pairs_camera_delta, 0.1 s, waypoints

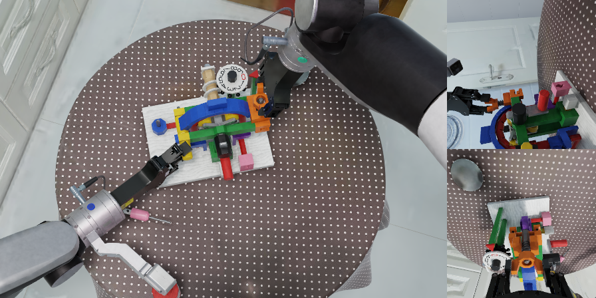R 65 -84 959, -26 33 91, 8 94 -32, 43. L -67 6 1004, 75 -58 34, -16 34 93, 16. Camera 1075, 0 -32 -95

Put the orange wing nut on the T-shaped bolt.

R: position x=+0 y=+0 z=+2 rotation rx=+0.0 ry=-0.2 rz=-0.1 grip=-43 | L: position x=+1 y=+0 z=+0 rotation rx=+0.0 ry=+0.1 rz=+0.4 grip=-16
